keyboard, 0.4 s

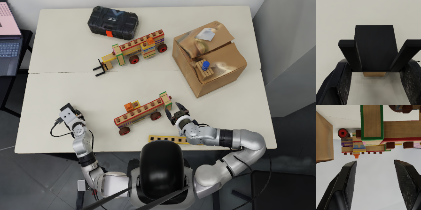R 47 876 286, -40 50 77, -89 -2 -45, 45. L -412 985 286, -55 51 66, 77 0 64, 51. Camera 1034, -1 95 32, 100 1 0

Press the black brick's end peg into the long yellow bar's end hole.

R> a5 r27 k3 q3 j11 L> d9 r46 w23 i5 e2 j5 x40
